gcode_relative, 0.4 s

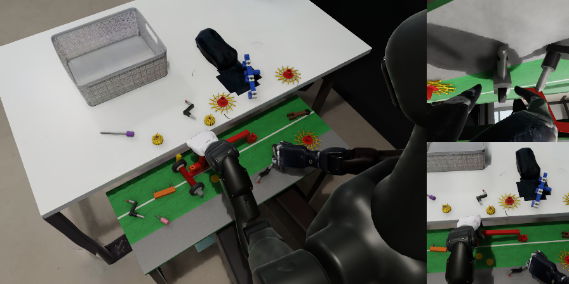R 384 -136 -96, 65 -15 -75, 28 96 5, 43, tips 1 83 169, -1 141 184, -14 93 121, -32 100 124, -51 106 119. L 483 81 -17, 5 -30 -95, 99 14 1, 37, tips -4 95 164, -4 153 169, 12 111 112, 28 109 113, 48 110 110. Camera -14 345 882, 48 -26 -84, -47 -88 0

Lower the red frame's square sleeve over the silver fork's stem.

T1 G91 G1 X0.0 Y0.0 Z0.0 A0.0 B0.0 C0.0 S49.6
T2 G91 G1 X0.4 Y-4.1 Z-6.1 A-0.3 B0.0 C0.0 S0.0
T2 M100 (thumb) 0.4 8.1 -2.0
T2 M100 (index) 0.3 -8.5 -1.8
